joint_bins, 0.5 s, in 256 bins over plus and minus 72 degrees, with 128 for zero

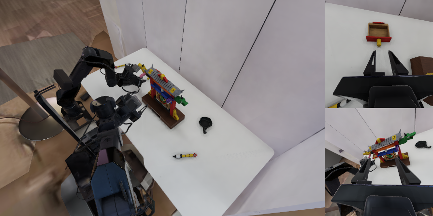R joints 67 81 -46 -14 -47 49, 238 -82 336, 93 28 -24, 12 -85 -52, 69. L joints -17 135 -39 -65 19 -17, 466 243 48, 85 7 -52, 12 -99 8, 37. Camera 30 -471 900, 37 43 -82, 76 -65 0

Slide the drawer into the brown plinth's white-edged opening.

128 128 128 128 128 128 184 129 133 122 129 129 133 99
